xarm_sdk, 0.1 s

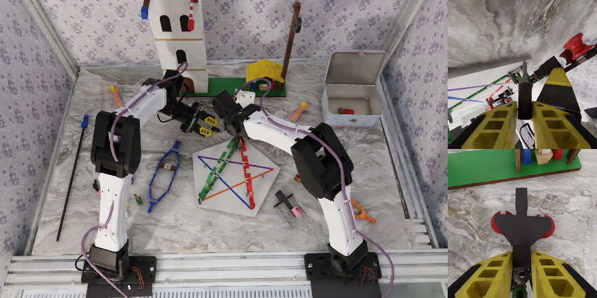R 442 -51 64, 60 -14 -79, -20 -98 2, 18. L 409 46 80, -17 -81 -56, 71 -50 50, 14. Camera -152 2 953, 49 1 -87, -1 -100 -2
right.set_servo_cartesian([441.6, -51.3, 64.1, 178.7, -38.1, -11.0])
right.set_gripper_position(162)
left.set_servo_cartesian([409.5, 45.9, 80.2, 137.9, 41.5, 24.1])
left.set_gripper_position(132)

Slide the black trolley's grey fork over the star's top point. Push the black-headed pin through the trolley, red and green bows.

right.set_servo_cartesian([442.1, -50.5, 66.0, 179.0, -38.3, -11.3])
right.set_gripper_position(0)
left.set_servo_cartesian([411.0, 47.1, 81.3, 137.7, 41.0, 24.1])
left.set_gripper_position(0)
